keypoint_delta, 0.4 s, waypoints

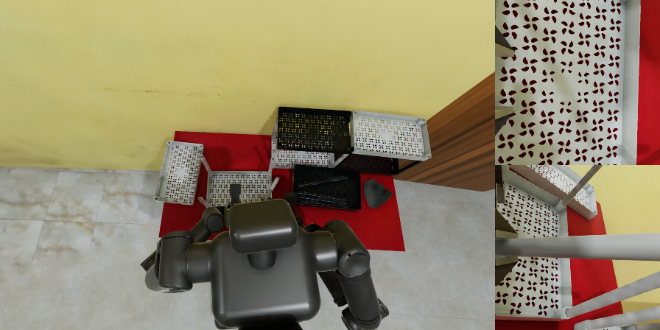R 65 1150 203, -54 55 64, 83 47 30, 17. L -64 1233 197, 0 93 37, 100 0 1, 51. Camera 1290, -1 95 31, 100 1 0

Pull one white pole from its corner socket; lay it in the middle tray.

R468509522517535484485526459 L479473477494491521503490521
